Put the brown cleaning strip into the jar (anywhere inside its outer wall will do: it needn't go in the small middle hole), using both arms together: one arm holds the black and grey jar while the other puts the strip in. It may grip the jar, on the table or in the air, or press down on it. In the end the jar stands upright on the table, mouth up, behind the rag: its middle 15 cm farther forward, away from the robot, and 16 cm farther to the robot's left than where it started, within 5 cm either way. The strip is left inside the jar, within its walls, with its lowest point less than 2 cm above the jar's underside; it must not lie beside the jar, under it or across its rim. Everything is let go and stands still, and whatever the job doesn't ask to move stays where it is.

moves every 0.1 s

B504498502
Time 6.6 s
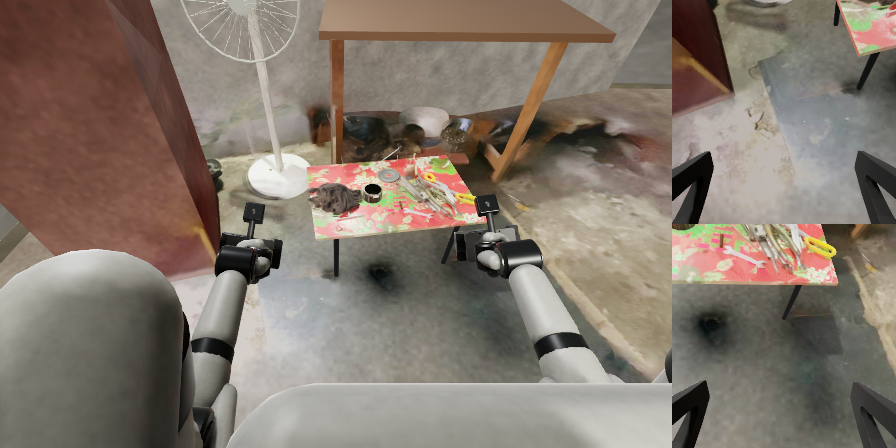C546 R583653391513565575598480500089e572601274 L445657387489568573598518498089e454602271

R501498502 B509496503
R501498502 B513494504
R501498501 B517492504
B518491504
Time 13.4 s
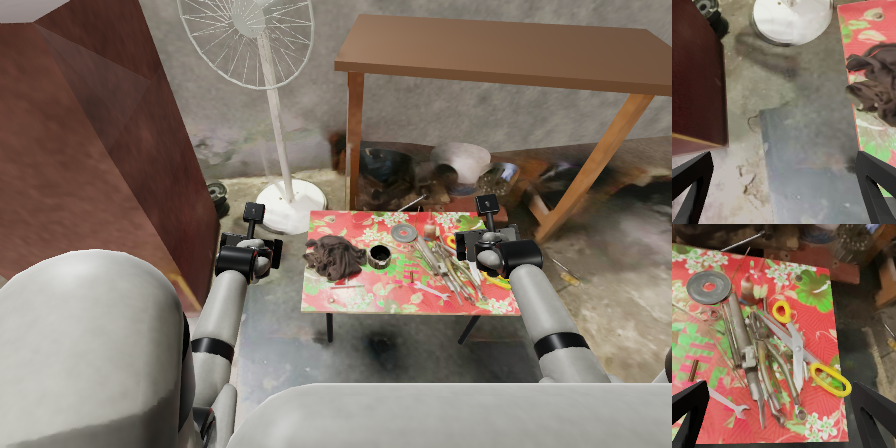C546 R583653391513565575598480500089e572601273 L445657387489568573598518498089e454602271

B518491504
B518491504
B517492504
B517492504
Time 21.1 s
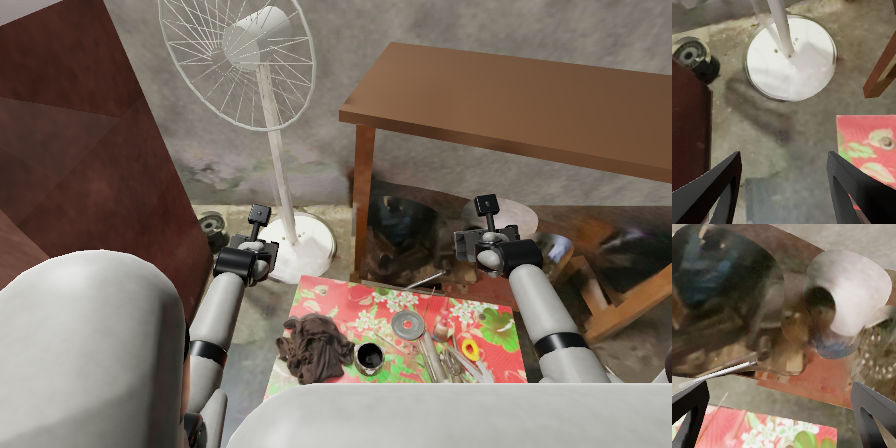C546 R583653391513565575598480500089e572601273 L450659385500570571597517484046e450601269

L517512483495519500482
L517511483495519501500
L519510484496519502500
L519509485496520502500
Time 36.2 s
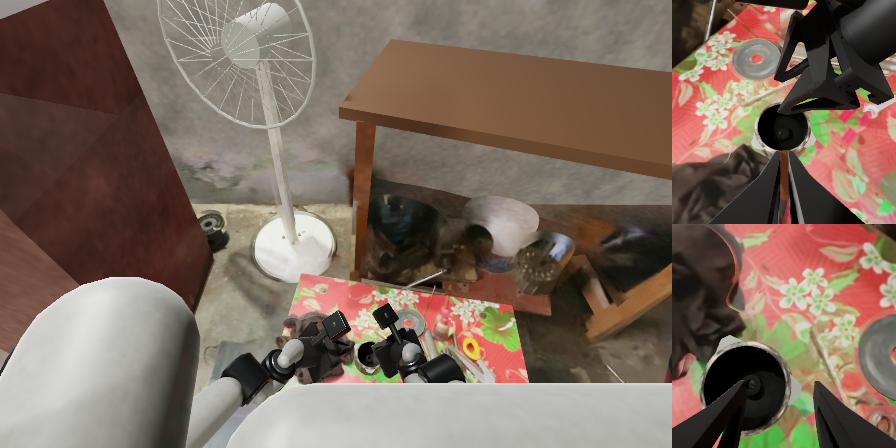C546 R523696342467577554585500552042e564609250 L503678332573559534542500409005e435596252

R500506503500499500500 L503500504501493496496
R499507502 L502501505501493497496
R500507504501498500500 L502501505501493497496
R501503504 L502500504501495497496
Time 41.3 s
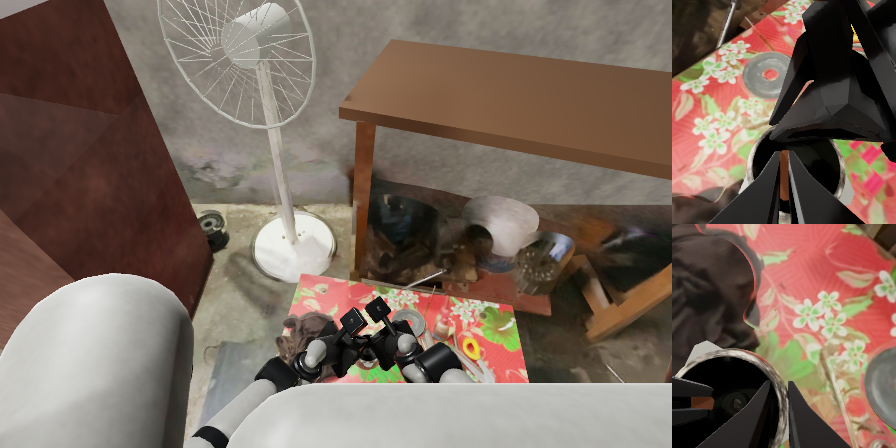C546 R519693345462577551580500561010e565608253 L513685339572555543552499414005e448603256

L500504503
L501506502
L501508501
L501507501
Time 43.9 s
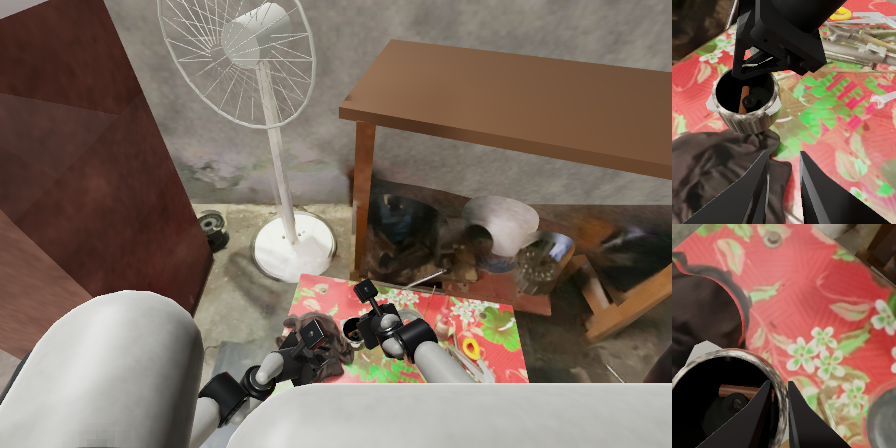C546 R512693357465578552584502554010e555606266 L493679328572556541549500413019e431594247

R489494540502507500490 L479496486
R488493541502507500490 L479495488
R485492543502506500490 L479496490
R486494543502506500490 L482497490
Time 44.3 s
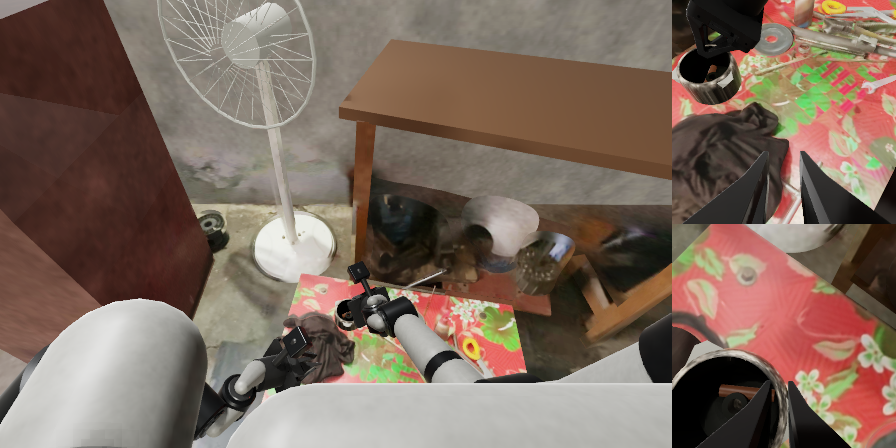C546 R509695371471579554589501546010e545600281 L486676324572556541549499413019e425590244

R488491529503504500490 L489499494
R483487521503502501490 L493499496
R484493522502503502490 L496499499
R483500515 L496500500
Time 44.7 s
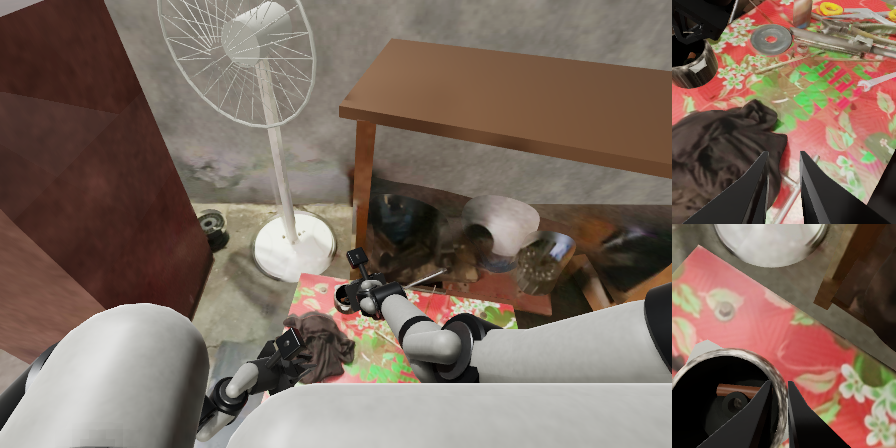C546 R507691379475577558591499541010e536591292 L484673323573555541549500413019e422587243

R482500519501502502490e482507510 L496504500
R491504516e487508510 L496507498
R490504517501502501490 L497507498
R491504515500501500490 L497508498
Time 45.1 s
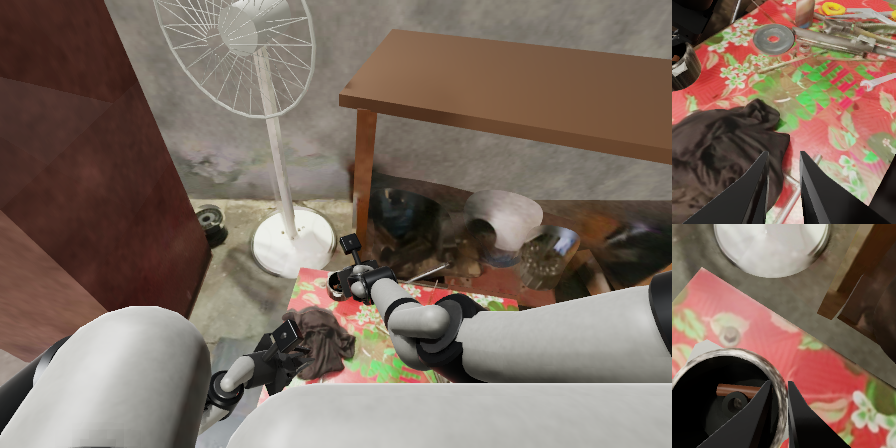C546 R503684385475577559592500539010e531587295 L483667323573555541550500413019e418581244

R492504517501503500490 L498504498
R496506514500503499490
R496509513500502500490
R498507513
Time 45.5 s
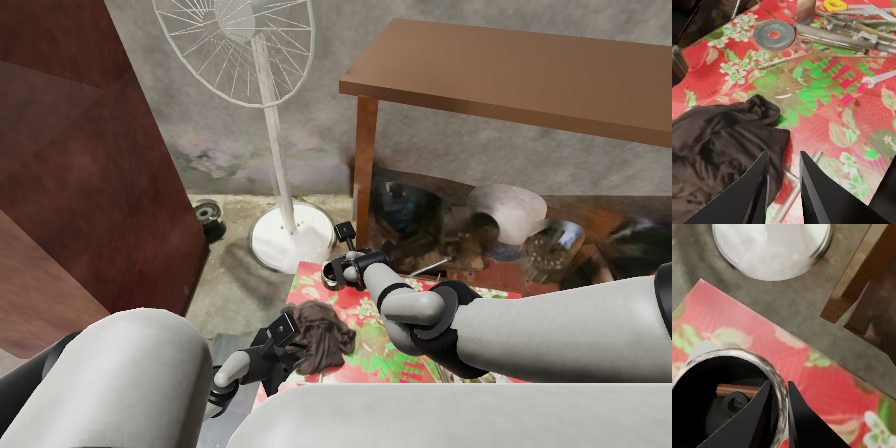C546 R500679389476577559592500538010e530584298 L483660322572555542550499414019e414575245

R498508514 L501498500
R498507512 L501497500
R499504510 L501497499
R500507508 L500497499
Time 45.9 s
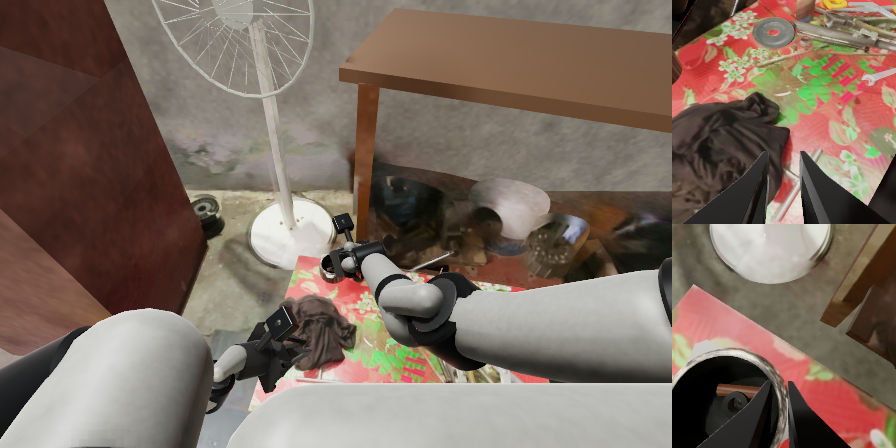C546 R499675392476577559593500538010e529582299 L483654322572555542550499414019e411570247

R500510508 L502494500
R500511508 L501496500
R500511507
R500506506
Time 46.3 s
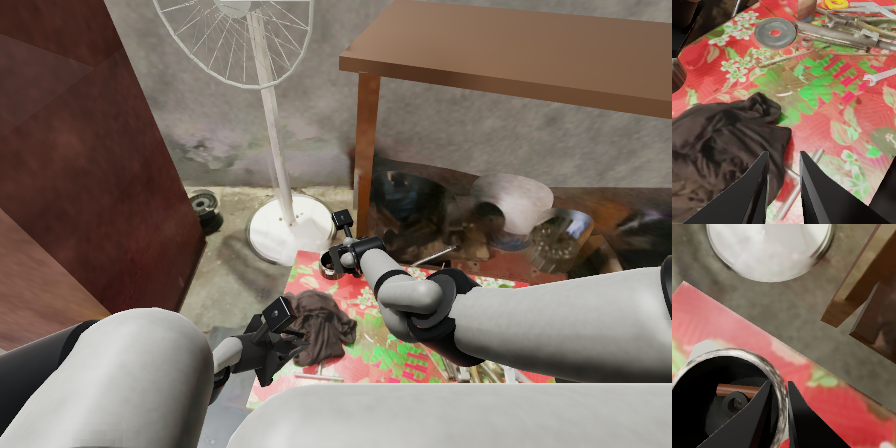C546 R499673393476577559593500538010e529581300 L482648323572555542550500414019e408563249

R501504505 L502496500
R501504505 L502495500
R501505505 L501496500
R501506504
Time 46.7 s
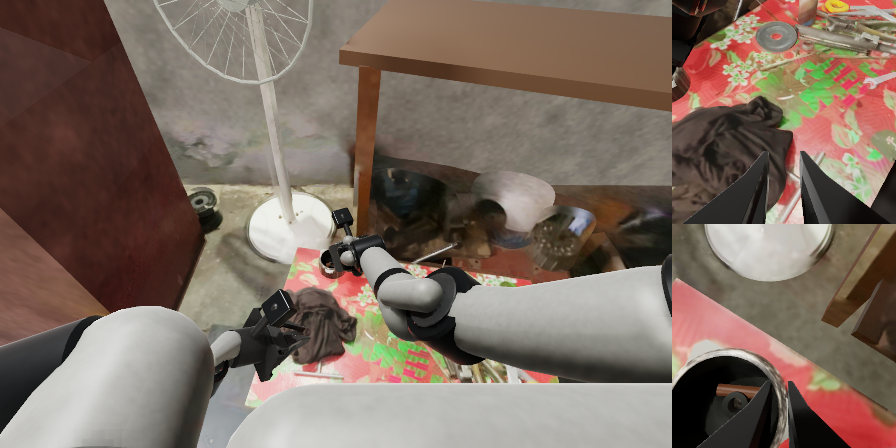C546 R499672394476577559593500538010e529581300 L482644323572555542550500414019e407560251

R500505503 L500500498
R500503502 L501499499
R501502501 L501498500
R502502500 L501497500
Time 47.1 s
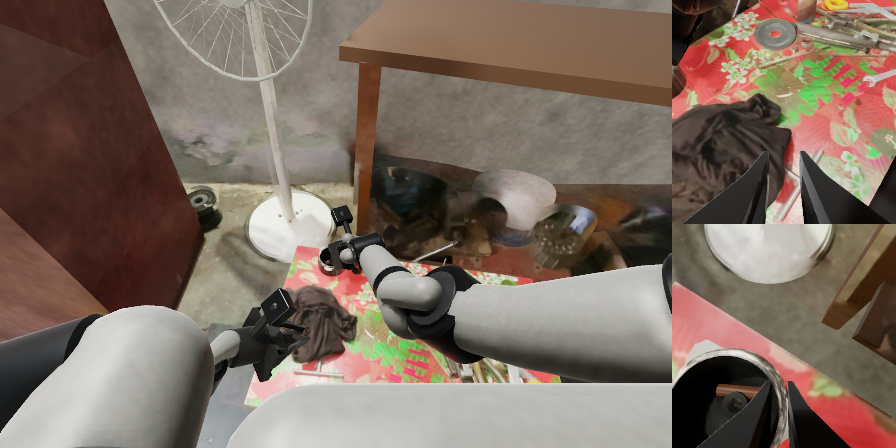C546 R499671394476577559593500538010e528580300 L482643323572555542550500414019e406558251

R502502500 L500498500
R502502500
R502502500
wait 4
R500501500500501500534
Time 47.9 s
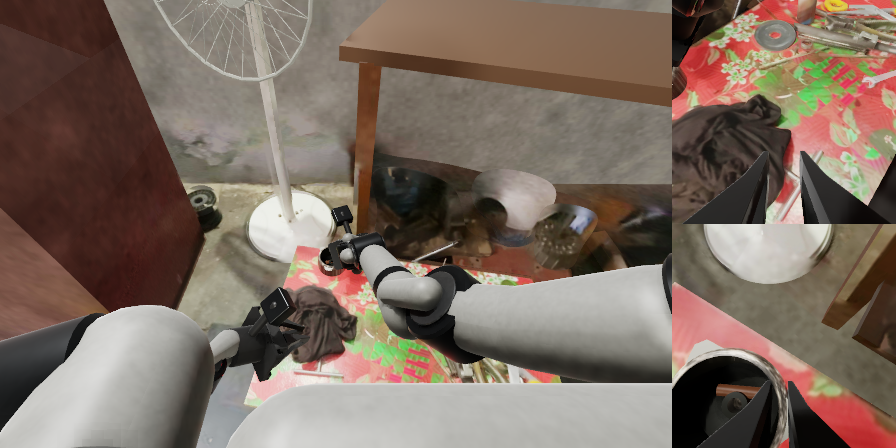C546 R499671394476577560593500537013e528580300 L482642323572555542550500414019e406557252

R500501500500501500534
R500501500500500500527
R500501500500500500507
hold
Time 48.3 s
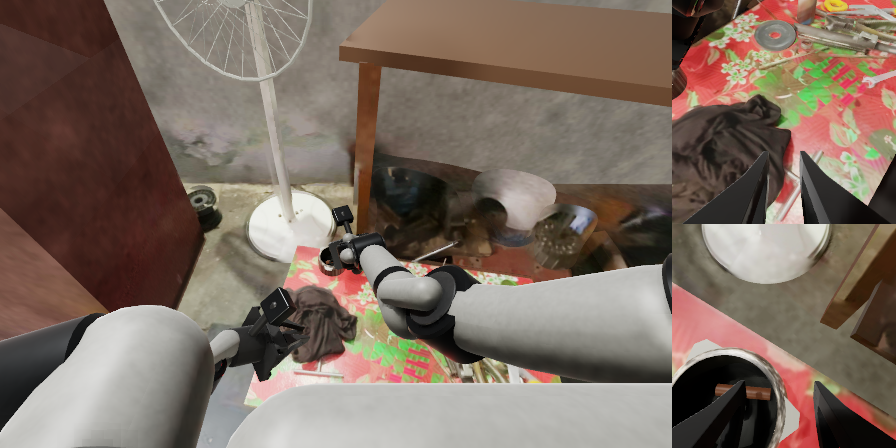C546 R499671395477577560593500536042e528580300 L482642323572555542550500414019e406557251

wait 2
R500497500
R500493500
R500486500
R499481500
R501476497e531443543
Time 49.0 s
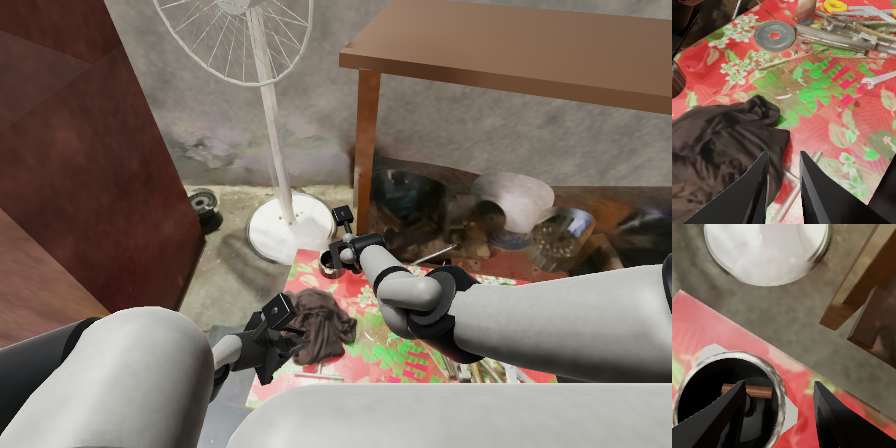C546 R498671394476577559593501536042e530578302 L483645322572555542551499414019e407562250

R503472493e538433550 Le498499503
R513465489e538428546 L499504501
R523458491502501497500e530435530 L499506500
R517465493502500497500e516453513 L500503499
